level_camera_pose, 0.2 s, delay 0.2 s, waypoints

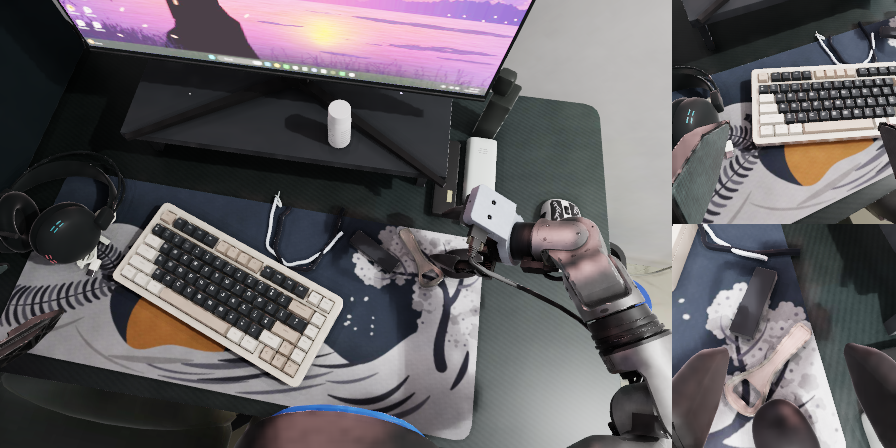R 149 581 212, -74 61 29, 37 1 93, 64. L -320 445 101, 48 57 67, 83 -3 -56, 82. Camera 670, 0 93 37, 100 0 0
R537645303426561529537501593064 L420611275548557567583497444082

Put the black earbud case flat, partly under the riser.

R543648302425562521528501596065
